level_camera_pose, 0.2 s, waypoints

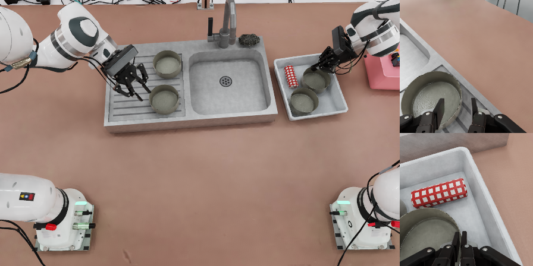R 492 996 692, -59 81 3, 13 6 99, 7. L -211 866 489, 55 71 -45, -63 0 -78, 41. Camera 1037, -1 93 36, 100 1 0
R623749423441581503513506599007 L447717372555571455437500422041

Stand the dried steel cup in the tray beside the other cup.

R622749424440580506516504599000
